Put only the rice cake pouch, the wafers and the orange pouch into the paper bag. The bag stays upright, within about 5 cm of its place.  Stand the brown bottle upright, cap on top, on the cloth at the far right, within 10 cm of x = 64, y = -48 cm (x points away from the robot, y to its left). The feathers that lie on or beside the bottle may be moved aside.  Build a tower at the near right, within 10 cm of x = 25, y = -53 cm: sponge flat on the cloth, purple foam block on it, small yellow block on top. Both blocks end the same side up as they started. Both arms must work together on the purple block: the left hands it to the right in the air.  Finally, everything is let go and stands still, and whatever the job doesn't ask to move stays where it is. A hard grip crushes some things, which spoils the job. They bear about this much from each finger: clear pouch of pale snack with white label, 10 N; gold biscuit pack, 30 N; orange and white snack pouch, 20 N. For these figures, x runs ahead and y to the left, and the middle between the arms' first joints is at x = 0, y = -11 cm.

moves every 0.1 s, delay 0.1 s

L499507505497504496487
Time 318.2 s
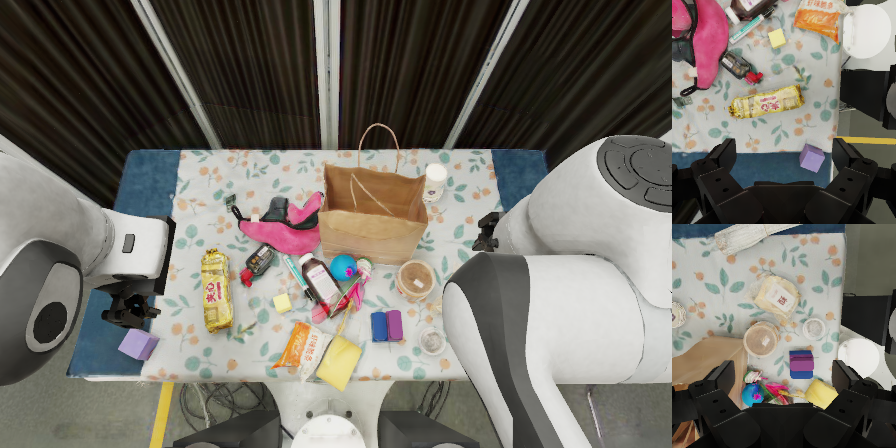C567 R557639284502600503500503400085e556558163 L432640283500600502500502400085e430557164

L499514509494508493487
L498523516489513488488
L499531522486516484500
L500536527483518482500
L500538530481518482500
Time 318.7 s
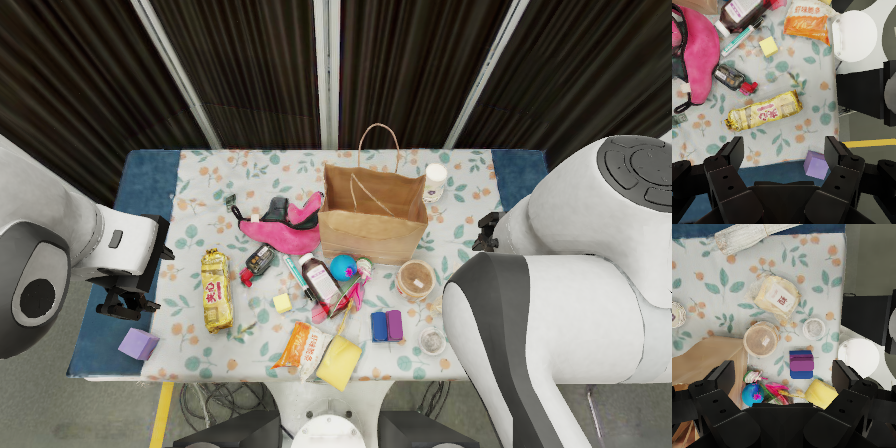C567 R557639284502600503500503400085e556558163 L430647286514599492483494402072e428554177

L500538530480519482500
L500536530481519483500
L500535530481519483500
L499534530482519483500
L499534529482519482500
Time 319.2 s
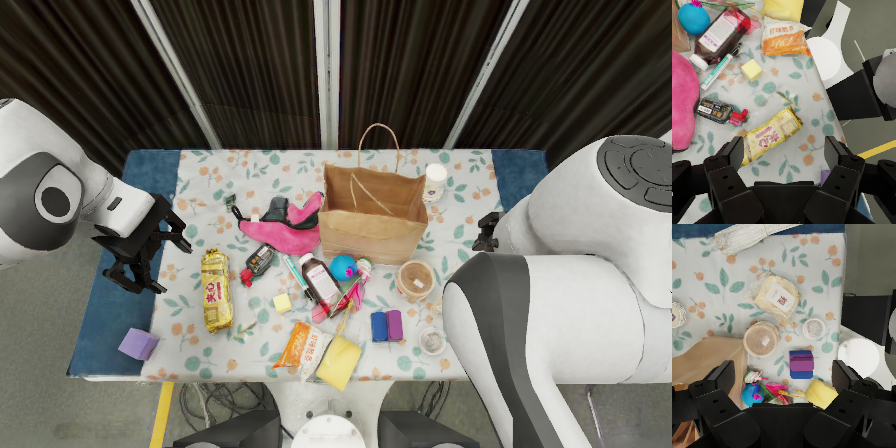C567 R557639284502600503500503400085e556558163 L429658293529591470461482410072e426550205

L498534529482520482500
L498535529482520482500
L497535530483519482500
L496535531483519482500
L495535530483518481500
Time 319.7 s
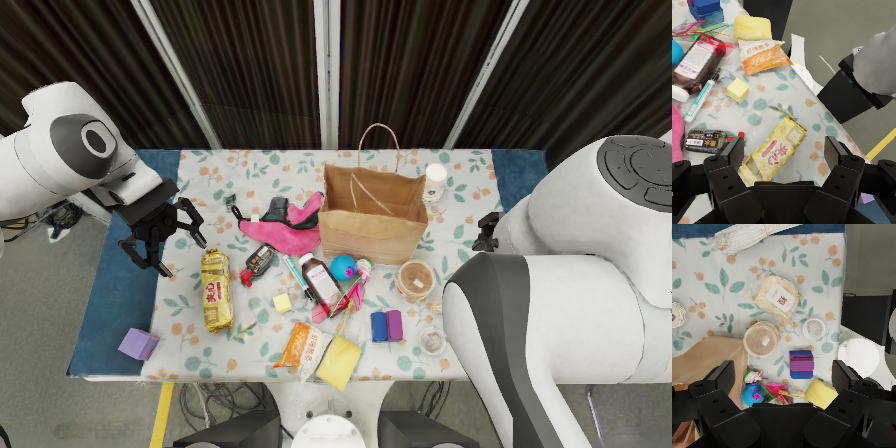C567 R557639284502600503500503400085e556558163 L428669301535576445436476426072e428559236

L494535530483518481500
L495535530483518481500
L496535531483518480500
L496535531483518480500
L494535531483518481500
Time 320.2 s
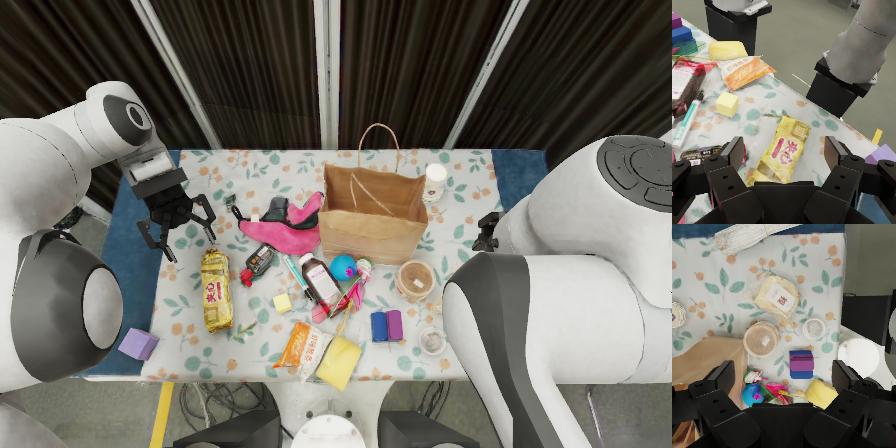C567 R557639284502600503500503400085e556558163 L427681310535552422416482449072e426583264

L492535530484519482500
L491528524488515487500
L490525522490513488500
L490521519491512489500
L490517517492512490500
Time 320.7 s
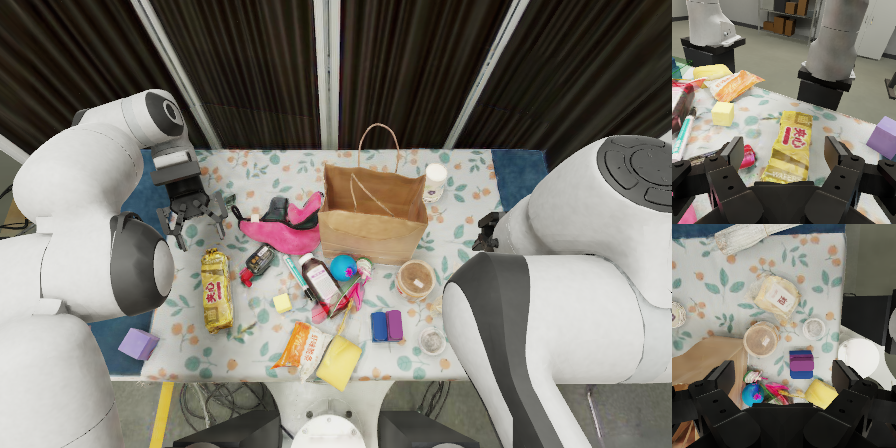C567 R557639284502600503500503400085e556558163 L426690316530536411407489464072e423608277

L491516516494510491500
L492516514495509493500
L492516511496508494500
L492515507499507495500
L493514504501505496500
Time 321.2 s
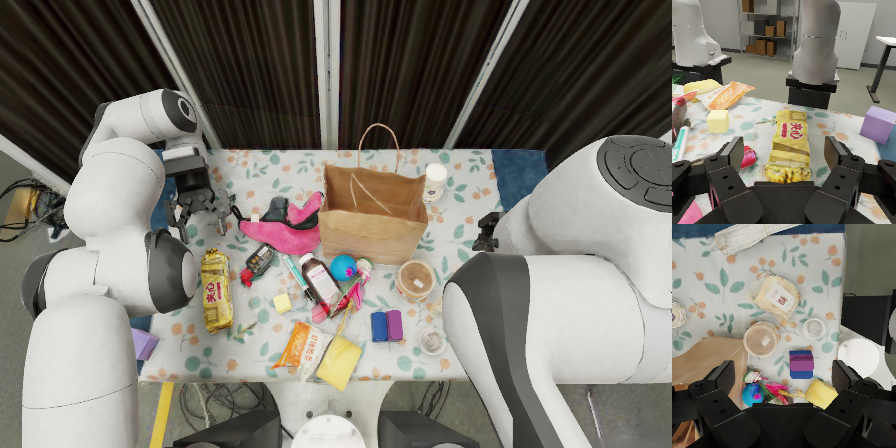C567 R557639284502600503500503400085e556558163 L425694320523527407403496474072e421631280

L493511502501503497500
L494506500501502498500
L494502500
L495501499
L496502499
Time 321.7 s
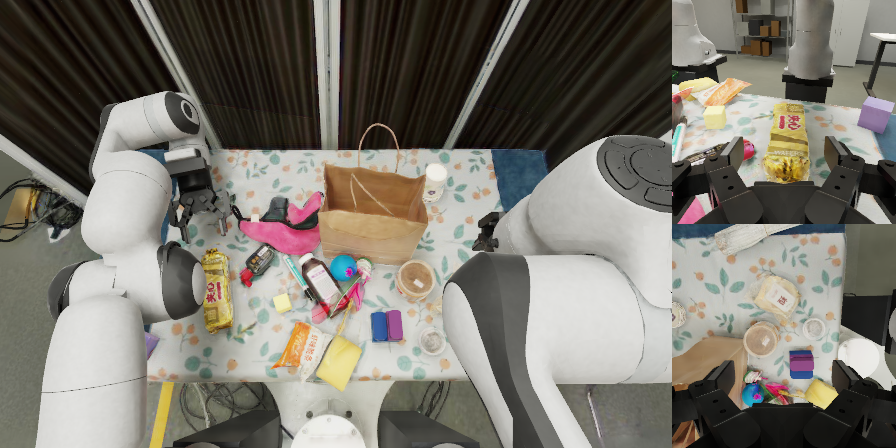C567 R557639284502600503500503400085e556558163 L424695320522527406403497476072e420641280

L498503499
L500503499
hold
hold
hold
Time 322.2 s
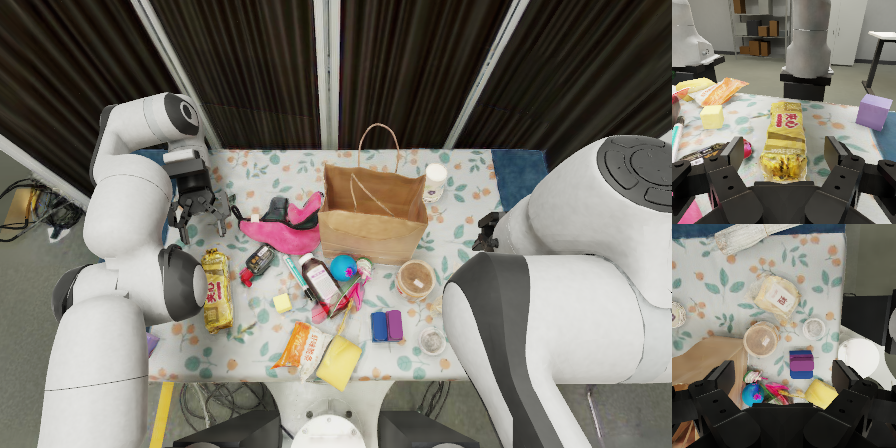C567 R557639284502600503500503400085e556558163 L423696320522527406403498476072e420643280

L500498500
L500498500
L500498500
L500498500
L500498500e500499500
Le500499500
L501498500
L503499501
L505499501
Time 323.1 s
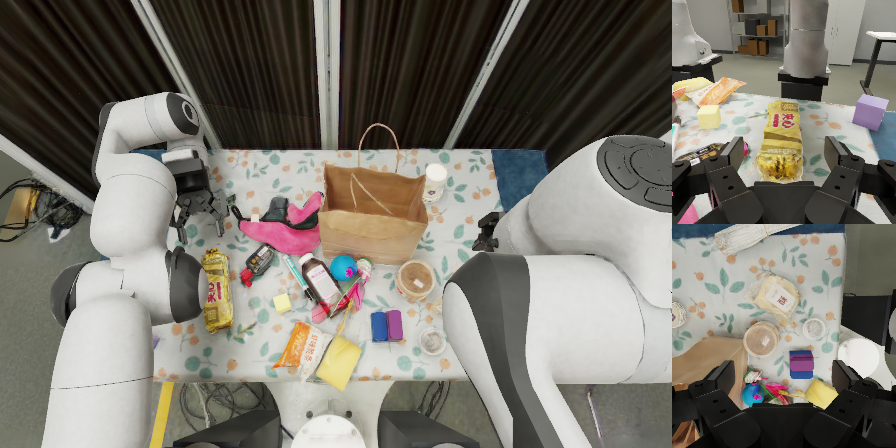C567 R557639284502600503500503400085e556558163 L423696320521528406403497477072e420643280

L503499500
hold
hold
hold
hold
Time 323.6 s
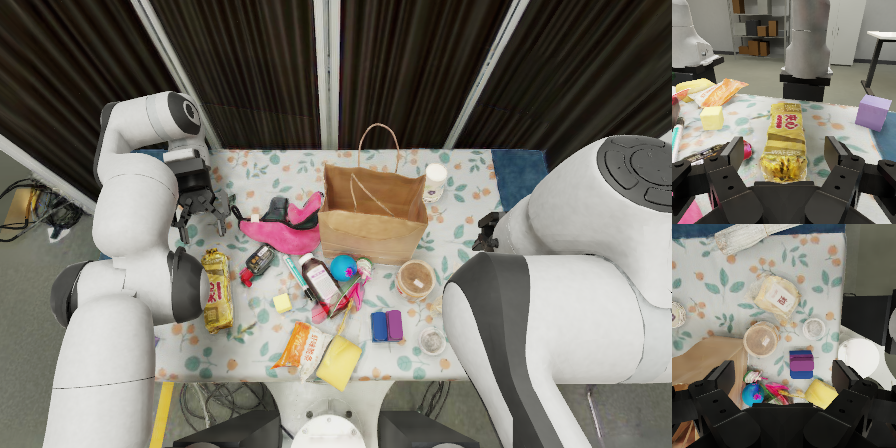C567 R557639284502600503500503400085e556558163 L423696320522527406403498477072e421643280

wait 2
L502512494497502499500
L503523488495504497500
L504531480495504497500
L504534476496504497500
L503530477497503499500e517459505
L501518478498503500500
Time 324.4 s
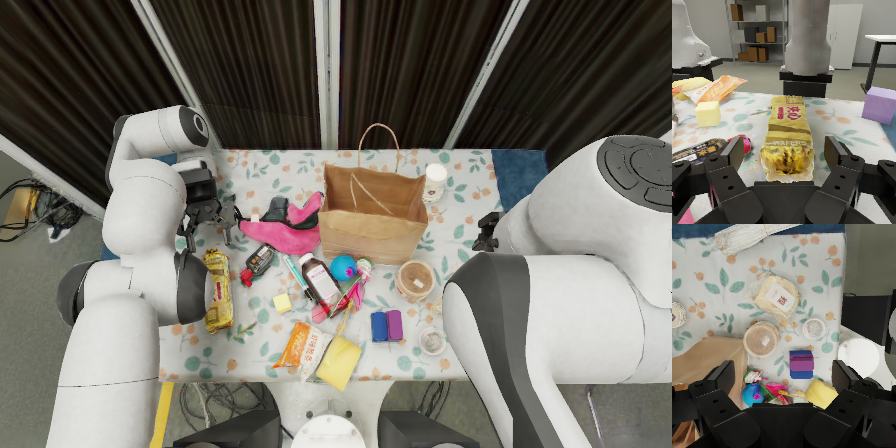C567 R557639284502600503500503400085e556558163 L425707315521523405402499478072e423641280

L499506480
L499501484
L499500486
L499499489501503499500
L499501489501503499500
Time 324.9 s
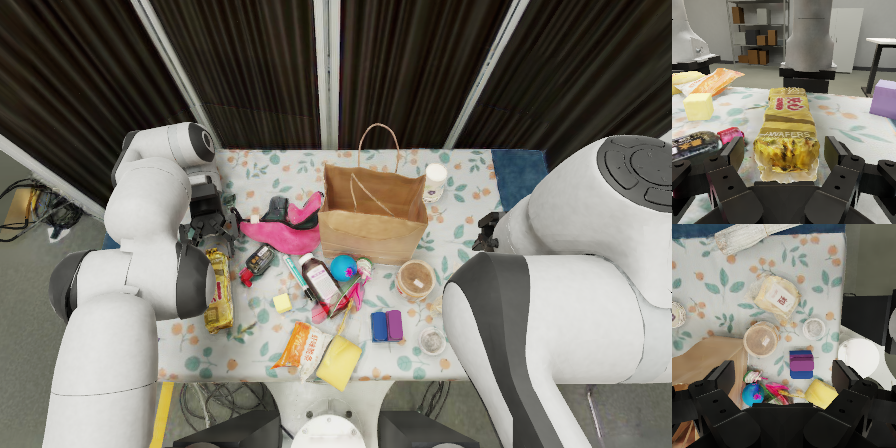C567 R557639284502600503500503400085e556558163 L426709311522522405403499477072e426634281

L499503489501504499500
L499505489501504499500
L499506488501504500500
L499504490501504500500
L499502492501504500500
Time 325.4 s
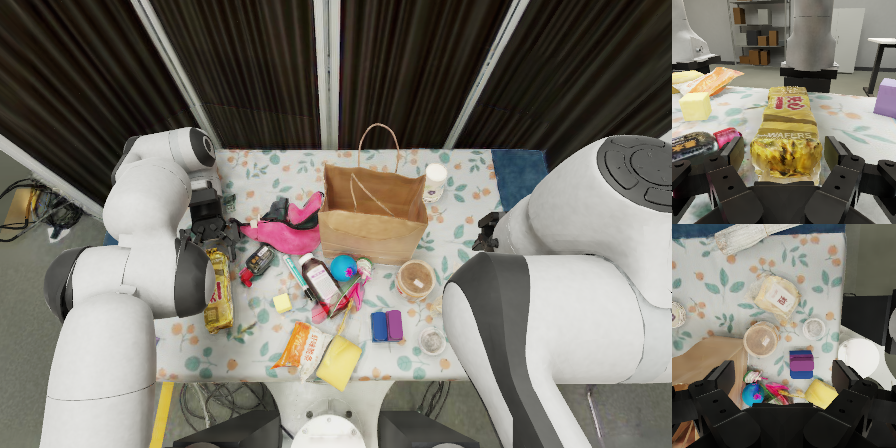C567 R557639284502600503500503400085e556558163 L426711308523521405403499477072e427631281

L498500494501504499500
L498499496502504499500
L498499497502504499500
L498499497502504500500
L499498496501503500500
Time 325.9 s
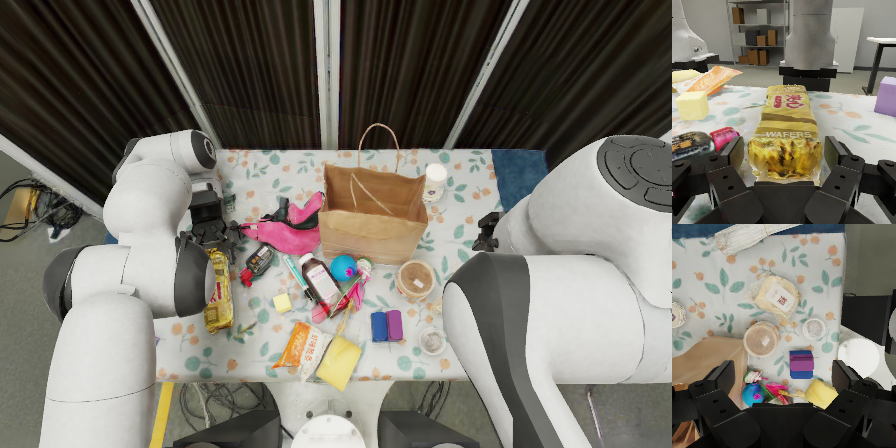C567 R557639284502600503500503400085e556558163 L426712308521522405402499478072e427630281

L500499497
L500499498
L500501499500500500476
L499502500500500500476
L499502500500500500479
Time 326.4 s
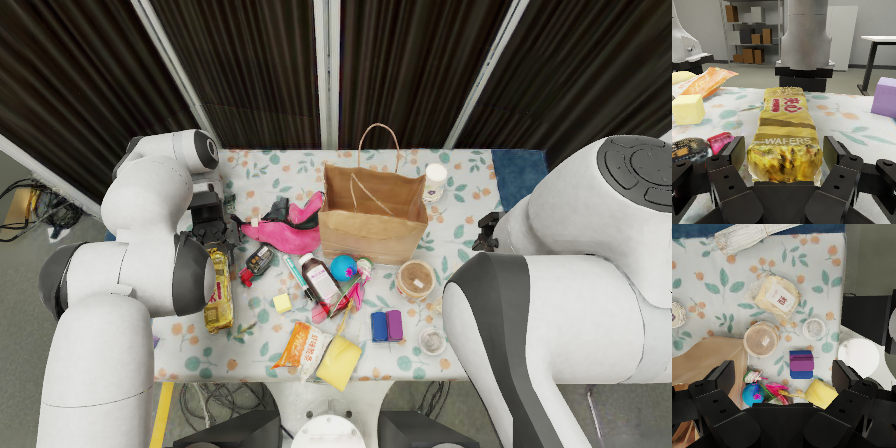C567 R557639284502600503500503400085e556558163 L426711307519522404402500480054e428627281

L499501501500500500494
hold
hold
hold
hold
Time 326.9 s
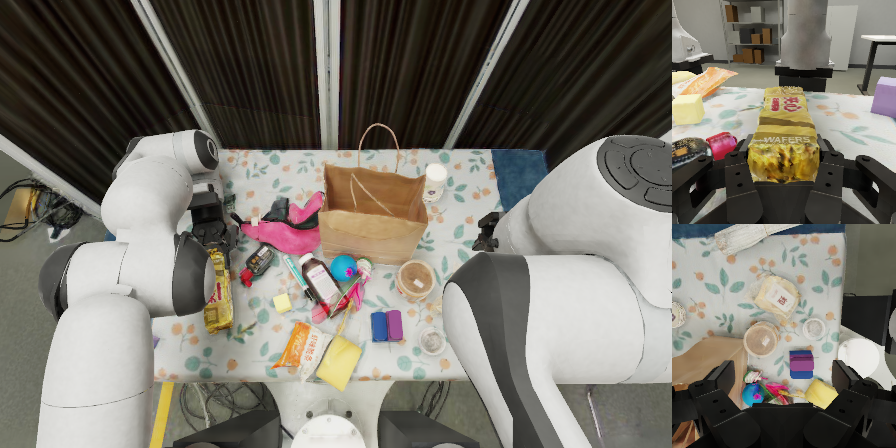C567 R557639284502600503500503400085e556558163 L426711307519522404402500480048e428627281

hold
hold
hold
hold
hold
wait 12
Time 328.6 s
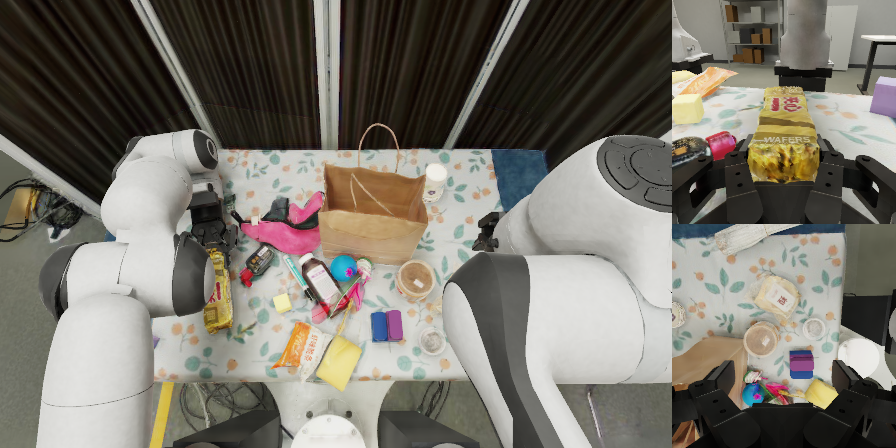C567 R557639284502600503500503400085e556558163 L426711307519522404402500480048e428627281

hold
hold
hold
hold
hold
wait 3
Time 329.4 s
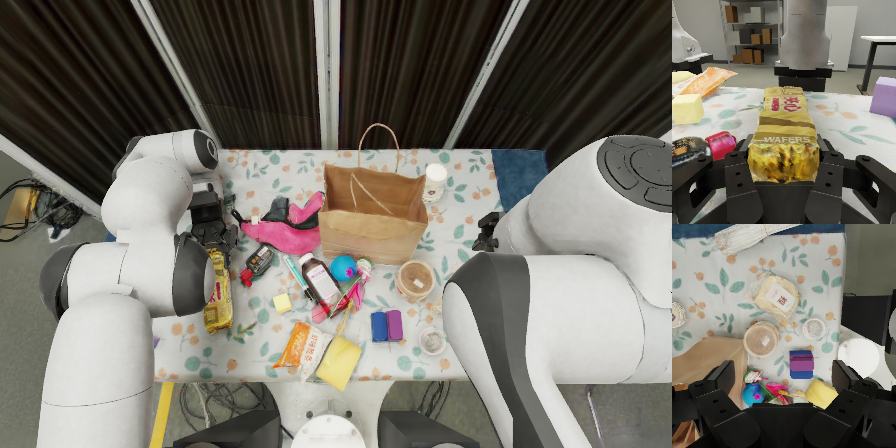C567 R557639284502600503500503400085e556558163 L426711307519522404402500480048e428628281

hold
hold
hold
hold
hold
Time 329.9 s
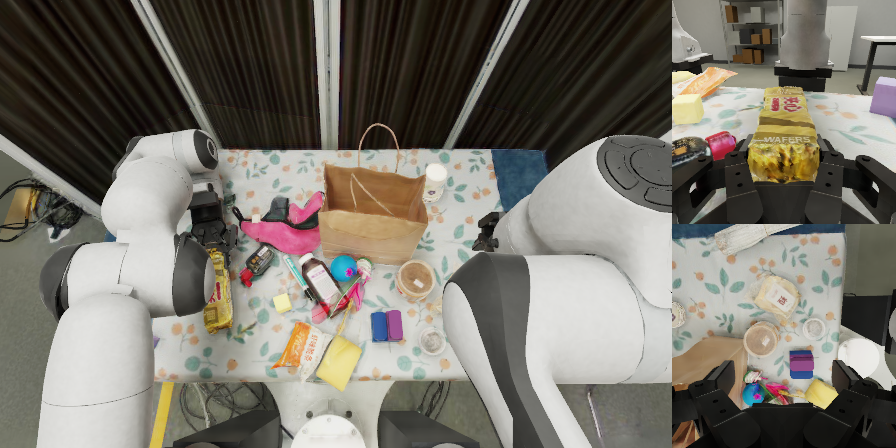C567 R557639284502600503500503400085e556558163 L426711307519522404402500480048e428628281

hold
hold
hold
hold
hold
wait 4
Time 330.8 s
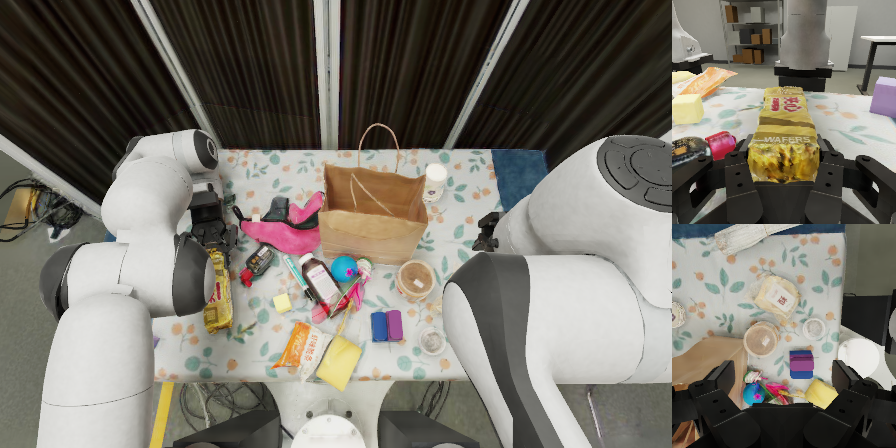C567 R557639284502600503500503400085e556558163 L426711307519522404402500480048e428628281

hold
hold
hold
hold
hold
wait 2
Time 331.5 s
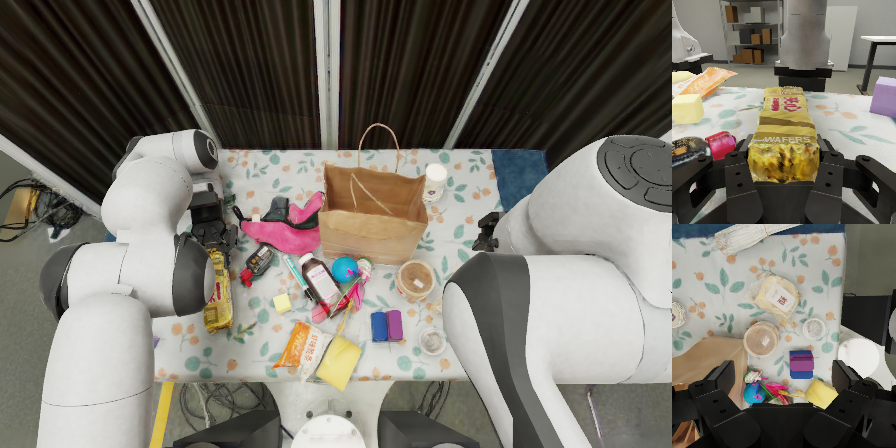C567 R557639284502600503500503400085e556558163 L426711307519522404402500480048e428626281

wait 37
L503484500
L506467500501500500500
L519448500508501499500
L533430500514502498500
L531434496512502498500
L539425490514502498500
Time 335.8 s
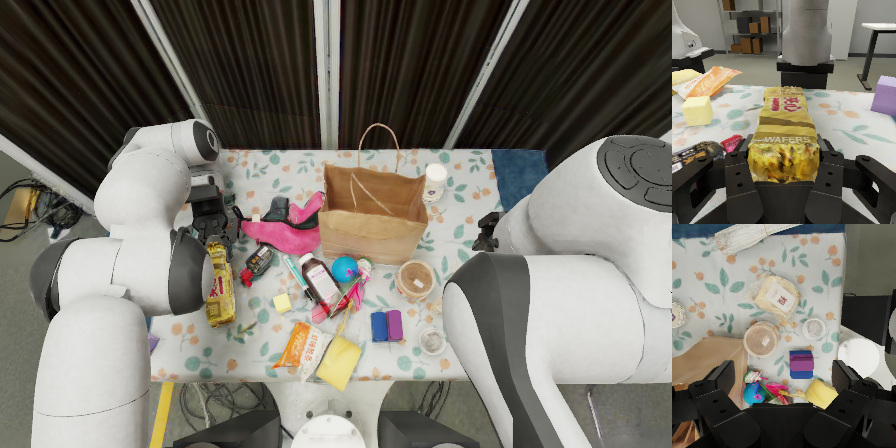C567 R557639284502600503500503400085e556558163 L430703312517532407402502482048e431616279

L543424484515501497500
L547424482518501497500
L536439479513500497500
L538438477513499497500
L540437477514499497500
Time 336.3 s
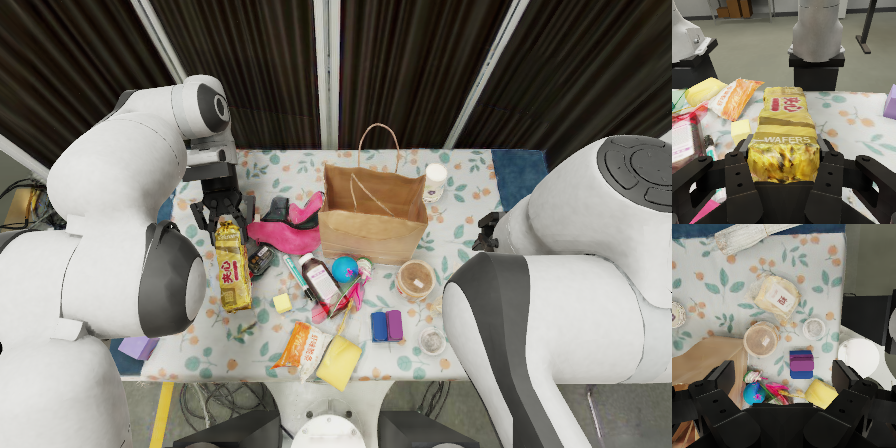C567 R557639284502600503500503400085e556558163 L444682314513551415401507489048e438589269

L545433479517499496500
L549427480519500496500e500427433
L537441478514499497500
L537441477514499497500
L536442477516500497500
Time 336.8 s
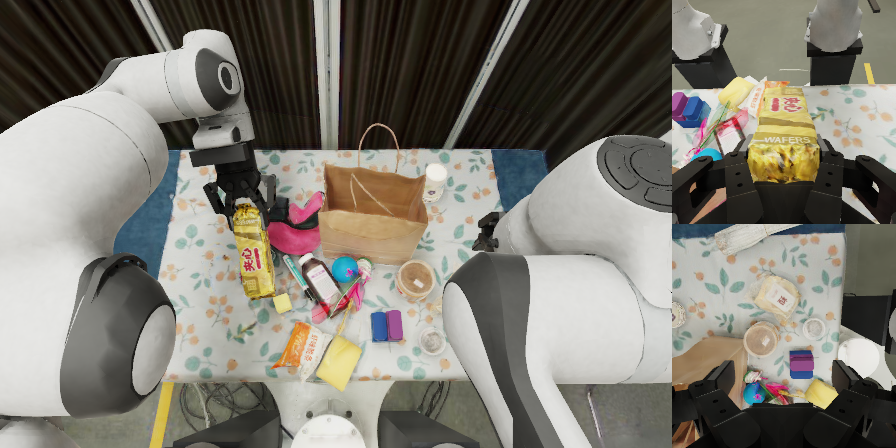C567 R557639284502600503500503400085e556558163 L460661315513568428401512493048e441571254

L541439480518501497500
L547433480521501497500
L550429480523502496500
L548431480525502496500
L545436481525502496500
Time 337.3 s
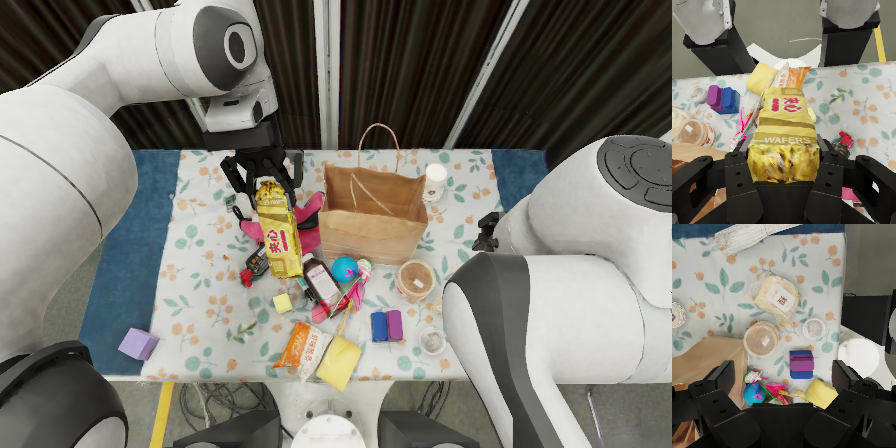C567 R557639284502600503500503400085e556558163 L479637318514588454401516501048e441559236

L539444482525502496500
L534451484525502497500
L533454488521502498500
L536453491516502499500
L534464499513502500500
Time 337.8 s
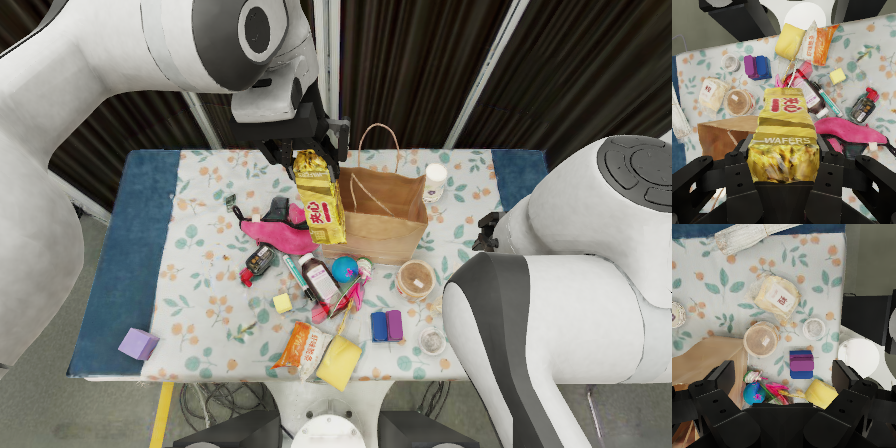C567 R557639284502600503500503400085e556558163 L495619320518596479402520509048e440553223

L531474508511501501500
L526483514510501501500
L519490513507501501500
L514497514506501502500
L511501513505500502500
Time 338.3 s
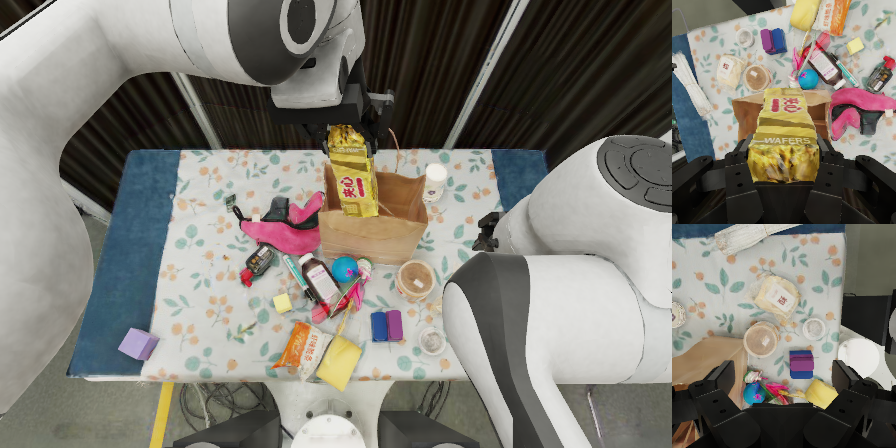C567 R557639284502600503500503400085e556558163 L507612326519598493403520514048e442553223

L509502511505500502500
L507501508504500502500
L505500504503500502500
L504499502503500502500
L504498501503500502500
